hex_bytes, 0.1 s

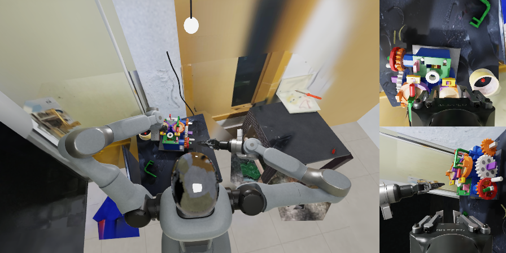R 31 999 531, -91 32 26, 36 93 12, 21. L -192 1045 631, 0 94 33, -100 1 -3, 37. Camera 1247, -2 84 54, 100 2 0

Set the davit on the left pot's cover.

7B57FF8567DA7D77B2CC28107FE7A480F80C7AEC8F
